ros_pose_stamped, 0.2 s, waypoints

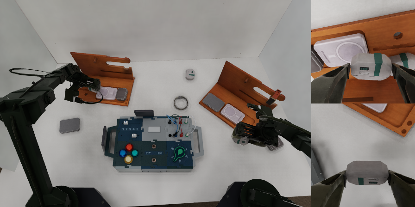R 218 -327 115, 17 17 -97, -28 -94 -21, 60. L 518 299 67, 25 -13 -96, 37 93 -3, 61. Camera -3 -1 871, 46 0 -89, -3 -100 -2
right_pose: {position: {x: 0.2181, y: -0.3271, z: 0.1151}, orientation: {x: -0.982, y: 0.149, z: -0.071, w: 0.096}}
right_gripper: {position: 0.0604}
left_pose: {position: {x: 0.5182, y: 0.2986, z: 0.0666}, orientation: {x: 0.186, y: 0.972, z: -0.043, w: 0.136}}
left_gripper: {position: 0.0608}

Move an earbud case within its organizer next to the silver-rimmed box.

right_pose: {position: {x: 0.2376, y: -0.3364, z: 0.1180}, orientation: {x: -0.992, y: 0.053, z: -0.094, w: 0.068}}
right_gripper: {position: 0.0483}
left_pose: {position: {x: 0.5253, y: 0.2847, z: 0.0654}, orientation: {x: 0.175, y: 0.974, z: -0.037, w: 0.136}}
left_gripper: {position: 0.0483}
